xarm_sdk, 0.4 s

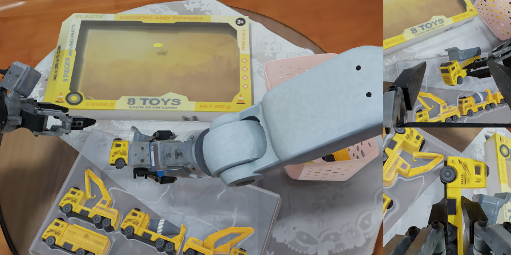R 509 51 127, 48 44 -76, 88 -23 42, 16. L 554 130 257, 22 -69 -69, -74 -57 35, 71. Camera 99 71 931, 48 -15 -86, -30 -95 0
right.set_servo_cartesian([508.6, 50.9, 127.0, 150.8, -29.9, 91.0])
right.set_gripper_position(138)
left.set_servo_cartesian([553.7, 129.9, 256.9, 153.3, -39.8, -34.5])
left.set_gripper_position(598)

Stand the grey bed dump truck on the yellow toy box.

right.set_servo_cartesian([500.0, 28.9, 137.9, 137.7, -27.5, 110.1])
right.set_gripper_position(0)
left.set_servo_cartesian([553.6, 116.3, 263.0, 149.2, -35.2, -38.8])
left.set_gripper_position(543)
